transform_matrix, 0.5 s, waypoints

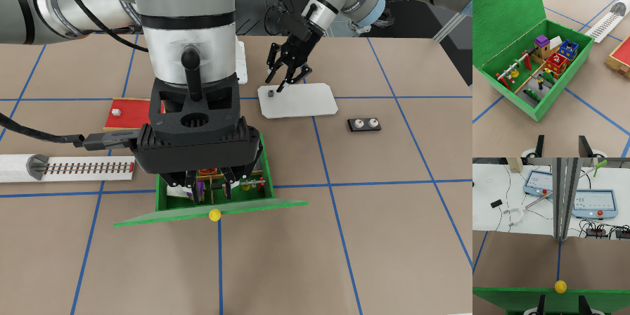R 721 -9 402, 42 3 -91, 7 -100 0, 44. L 348 172 232, 36 -44 -82, -77 -63 0, 44. Camera 804 7 707, -41 7 -91, 6 100 5
right matrix: 0.904 0.068 0.423 0.721 0.059 -0.998 0.033 -0.009 0.424 -0.005 -0.905 0.402; gripper: 0.044
left matrix: 0.521 -0.774 0.359 0.348 -0.637 -0.633 -0.440 0.172 0.568 0.001 -0.823 0.232; gripper: 0.044

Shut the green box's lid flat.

right matrix: 0.905 0.069 0.421 0.745 0.061 -0.998 0.033 -0.008 0.422 -0.004 -0.907 0.348
left matrix: 0.520 -0.775 0.359 0.348 -0.638 -0.632 -0.441 0.172 0.569 0.001 -0.823 0.232
